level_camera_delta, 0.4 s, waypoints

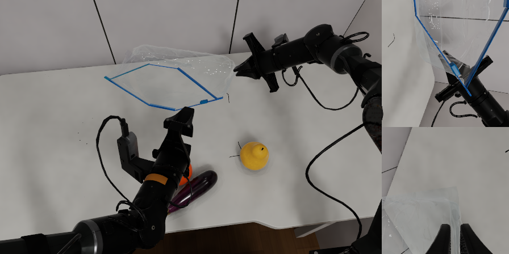R 134 597 517, -66 69 29, 51 70 -49, 7. L -11 518 282, 30 27 91, 6 -96 27, 100. Camera 751, 0 87 49, 100 0 0

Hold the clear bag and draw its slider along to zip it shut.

R500500500500500500493 L545513580499501499500
